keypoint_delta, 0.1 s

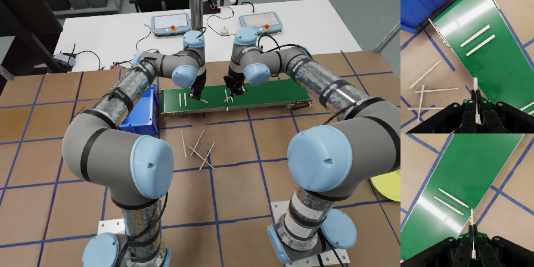R 142 771 613, 0 100 1, 63 0 -78, 4. L -25 770 598, 0 100 0, 47 0 88, 5. Camera 946, -2 89 46, 100 2 0

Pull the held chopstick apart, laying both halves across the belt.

R506515517500500494500500506 L491515517501499492499499506
